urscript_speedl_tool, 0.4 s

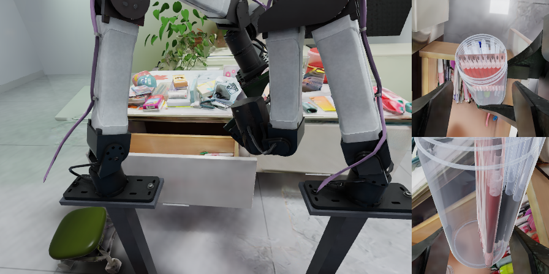R 86 345 579, 3 22 97, 71 68 -18, 51. L 134 249 591, 51 86 1, 1 1 -100, 54. Camera 819, -2 54 84, 100 4 0

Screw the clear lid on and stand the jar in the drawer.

speedl(in_tool([0.002, 0.005, 0.001, -0.01, 0.02, 0.00]), a=5) # right
rq_move(148) # right
speedl(in_tool([-0.079, -0.018, -0.089, -0.01, -0.16, 0.03]), a=5) # left
rq_move(95) # left
